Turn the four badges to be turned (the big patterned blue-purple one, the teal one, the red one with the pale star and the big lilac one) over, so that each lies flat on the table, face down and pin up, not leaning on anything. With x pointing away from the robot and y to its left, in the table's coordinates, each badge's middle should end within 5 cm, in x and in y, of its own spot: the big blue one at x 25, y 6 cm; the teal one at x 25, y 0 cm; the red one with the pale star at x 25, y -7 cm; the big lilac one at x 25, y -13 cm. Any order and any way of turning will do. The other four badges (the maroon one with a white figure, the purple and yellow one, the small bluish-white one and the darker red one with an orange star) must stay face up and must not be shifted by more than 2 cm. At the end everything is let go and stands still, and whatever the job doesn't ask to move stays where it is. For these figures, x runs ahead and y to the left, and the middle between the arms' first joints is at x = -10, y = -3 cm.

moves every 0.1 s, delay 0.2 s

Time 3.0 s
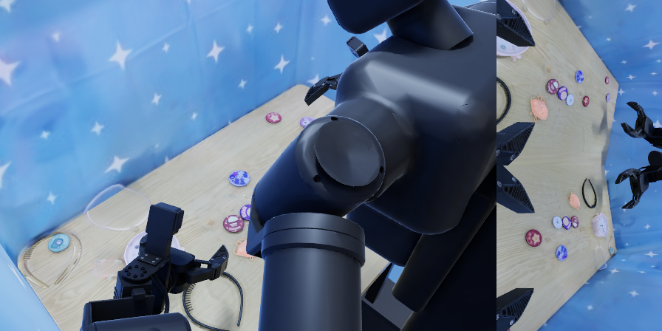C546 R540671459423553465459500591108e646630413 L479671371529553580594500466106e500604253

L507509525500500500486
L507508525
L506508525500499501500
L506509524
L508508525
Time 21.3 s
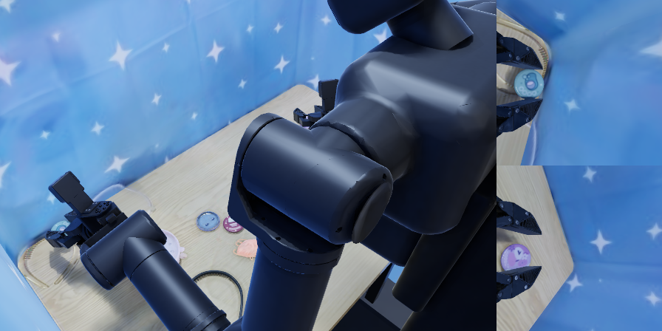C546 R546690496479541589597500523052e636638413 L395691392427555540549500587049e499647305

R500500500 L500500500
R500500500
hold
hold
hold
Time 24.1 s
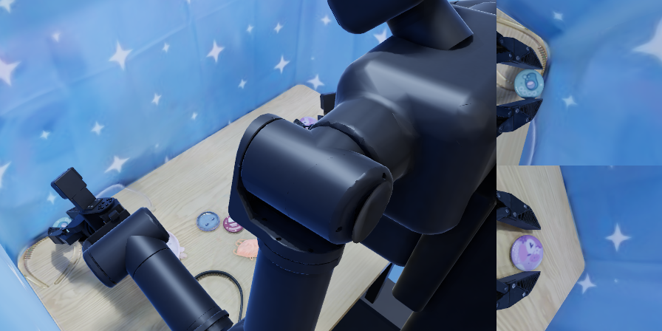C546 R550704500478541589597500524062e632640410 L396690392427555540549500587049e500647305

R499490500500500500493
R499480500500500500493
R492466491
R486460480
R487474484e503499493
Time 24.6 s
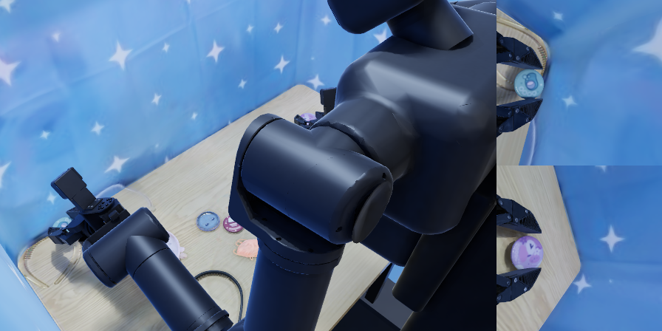C546 R548697499479541589597499524057e634639411 L396690392427555540549500587049e500647305

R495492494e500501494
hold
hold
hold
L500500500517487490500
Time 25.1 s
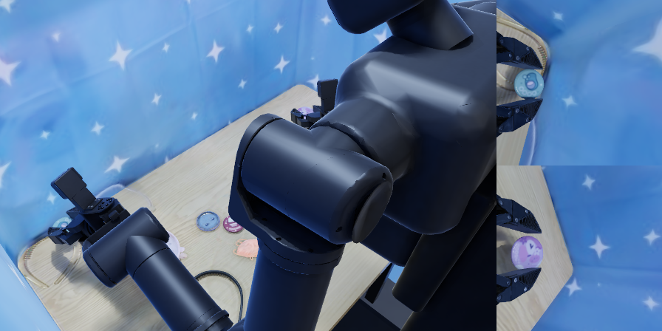C546 R545690495478541589597500524057e635639410 L396690392427555540549500587049e502648306

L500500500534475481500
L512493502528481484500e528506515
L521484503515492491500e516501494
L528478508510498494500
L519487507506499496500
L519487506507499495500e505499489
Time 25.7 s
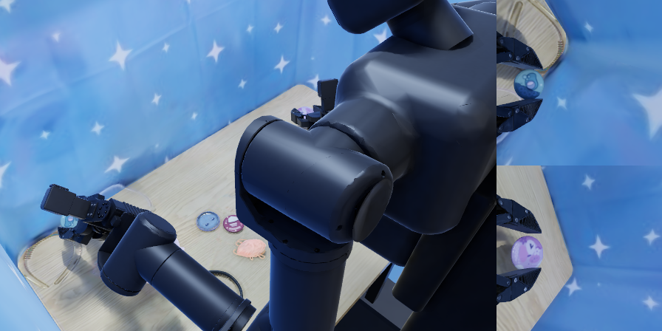C546 R545690495478541589597500524057e635639410 L403684394429555544521457588049e511650311

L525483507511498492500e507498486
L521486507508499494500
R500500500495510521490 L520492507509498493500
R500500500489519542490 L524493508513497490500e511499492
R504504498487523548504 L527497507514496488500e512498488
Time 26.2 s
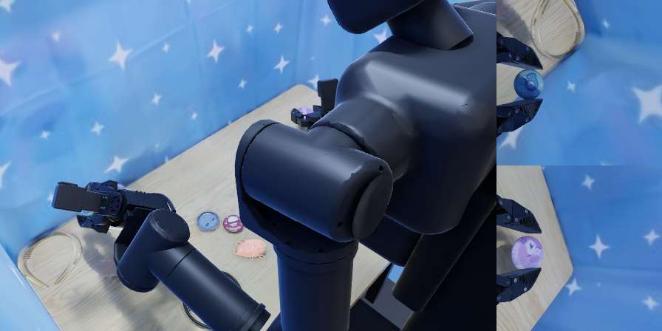C546 R545690495477540589597506522057e634639408 L412678397433556549513444582049e516650308

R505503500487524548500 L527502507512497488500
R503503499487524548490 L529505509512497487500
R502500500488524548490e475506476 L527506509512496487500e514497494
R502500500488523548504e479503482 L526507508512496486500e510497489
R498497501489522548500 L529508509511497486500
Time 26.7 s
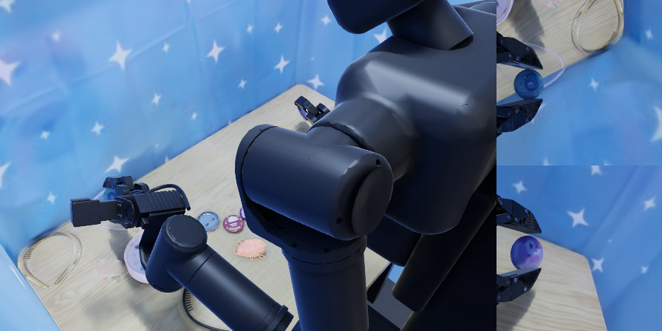C546 R546691495478541588547584473057e622645387 L426678402442556559490424564049e525649307

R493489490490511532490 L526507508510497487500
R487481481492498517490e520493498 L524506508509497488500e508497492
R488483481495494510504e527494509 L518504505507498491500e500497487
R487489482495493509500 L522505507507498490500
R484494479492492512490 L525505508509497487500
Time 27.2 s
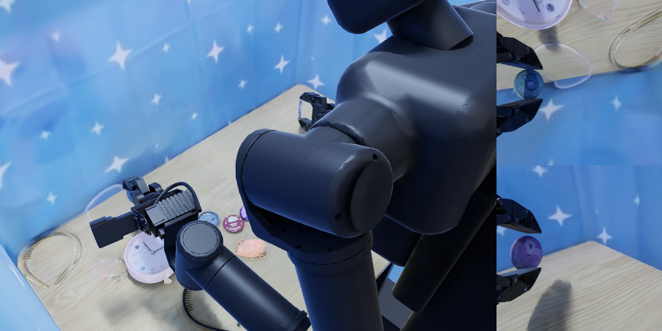C546 R541685489468543585496589454057e621644382 L437681405451557566469418549049e531648304

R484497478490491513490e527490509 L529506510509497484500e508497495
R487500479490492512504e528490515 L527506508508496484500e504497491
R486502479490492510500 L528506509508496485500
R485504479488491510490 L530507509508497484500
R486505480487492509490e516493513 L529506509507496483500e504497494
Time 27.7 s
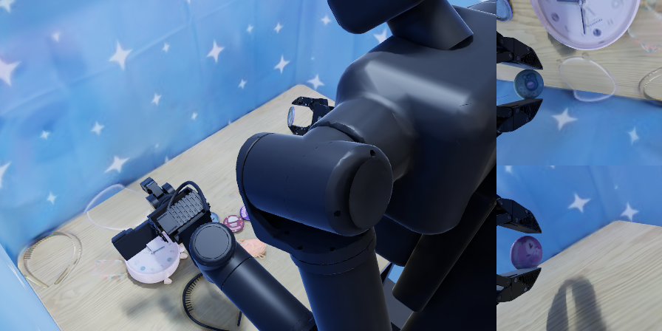C546 R532685478446547570485576437057e633640386 L450684409461558571445423533049e534646302

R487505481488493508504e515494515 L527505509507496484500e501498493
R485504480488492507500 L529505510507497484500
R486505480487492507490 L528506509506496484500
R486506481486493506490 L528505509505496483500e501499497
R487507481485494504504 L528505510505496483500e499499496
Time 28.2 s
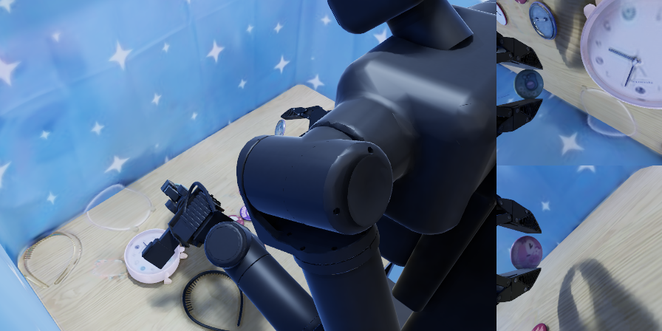C546 R524687467430552550485557420057e638637390 L462688412472559575424438520049e537645301

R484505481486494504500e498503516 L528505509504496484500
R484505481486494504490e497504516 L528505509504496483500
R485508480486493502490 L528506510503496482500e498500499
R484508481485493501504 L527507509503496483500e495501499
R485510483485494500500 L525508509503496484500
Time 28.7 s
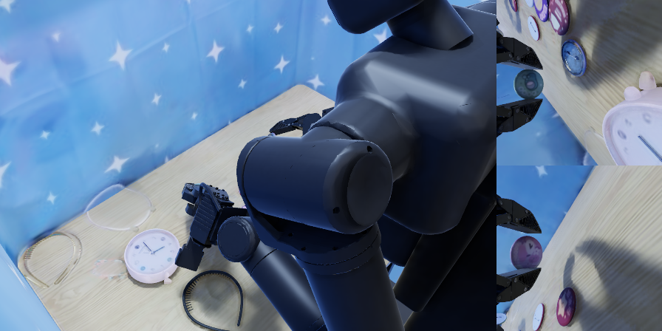C546 R516691455421556526492532406057e636639395 L475691416484561578407464509049e539645301

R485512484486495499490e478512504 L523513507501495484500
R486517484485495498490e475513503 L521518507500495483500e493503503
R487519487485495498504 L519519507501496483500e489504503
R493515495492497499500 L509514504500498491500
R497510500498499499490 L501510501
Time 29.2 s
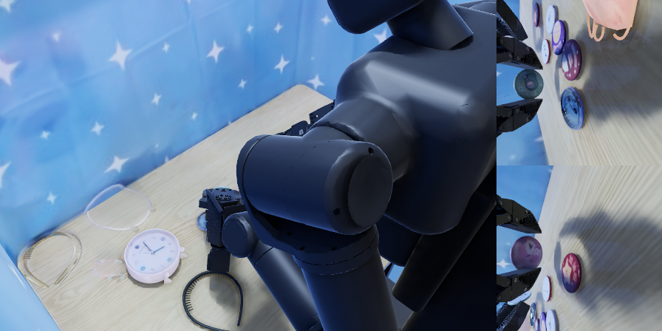C546 R509698445421561500503504400057e628643398 L487698420497561579400495500049e537646302

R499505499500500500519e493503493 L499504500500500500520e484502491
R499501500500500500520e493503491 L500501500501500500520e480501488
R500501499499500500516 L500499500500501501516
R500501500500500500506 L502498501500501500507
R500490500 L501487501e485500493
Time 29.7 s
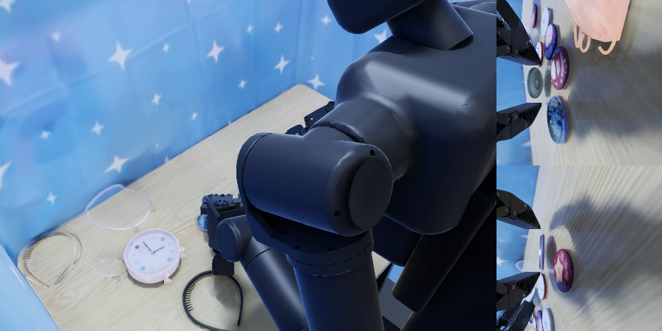C546 R508701444421561496505500400072e624645398 L488702420498562579400500498064e532646300

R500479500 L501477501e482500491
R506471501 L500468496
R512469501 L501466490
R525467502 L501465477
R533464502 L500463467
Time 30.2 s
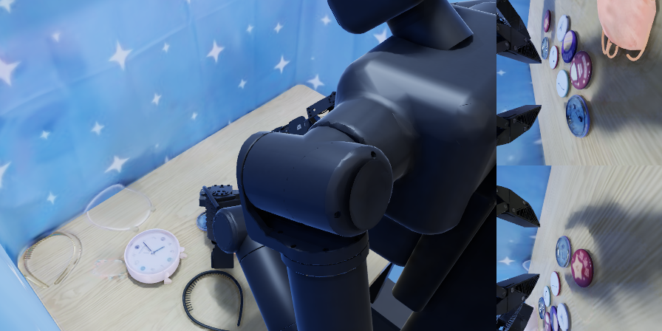C546 R510691445421561496504500400075e626644397 L489691419499562579400500499068e527646296

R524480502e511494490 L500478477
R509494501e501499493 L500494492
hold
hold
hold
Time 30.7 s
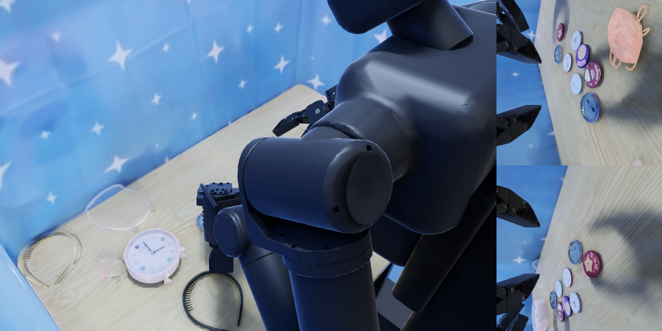C546 R519682445421561497505500400075e631642395 L489682411499561579400500499068e528643290

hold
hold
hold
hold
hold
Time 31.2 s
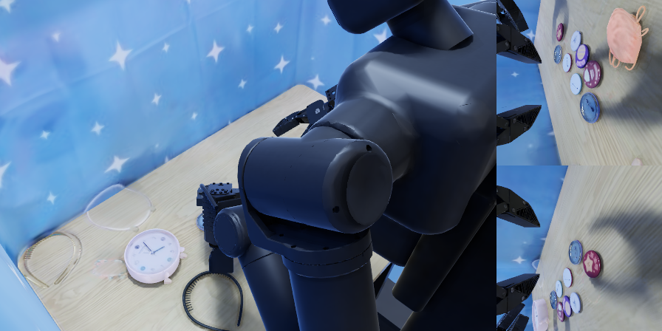C546 R519682445421561497505500400075e631642395 L489682410499562579400500499068e528643289

hold
hold
hold
hold
hold
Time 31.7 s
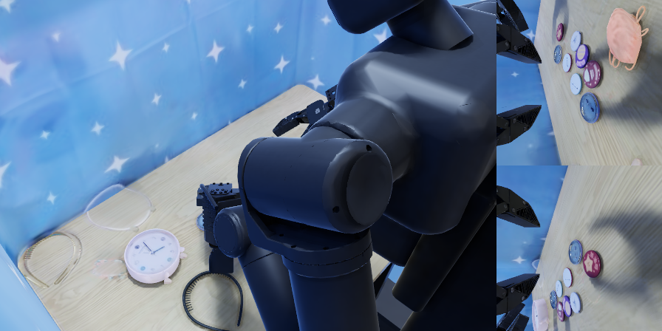C546 R519682445421561497505500400075e631642395 L489682410499562579400500499068e528643289

hold
hold
hold
hold
hold
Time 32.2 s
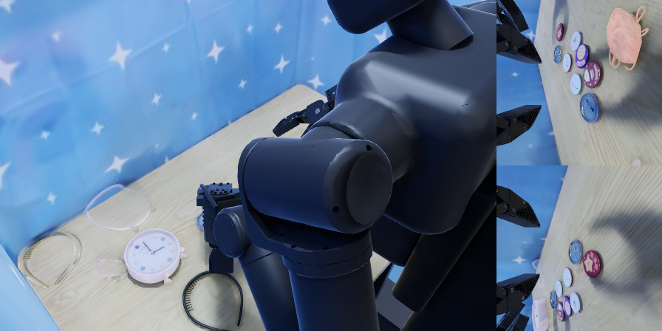C546 R519682445421561497505500400075e631642395 L489682410499562579400500499068e528643289

done
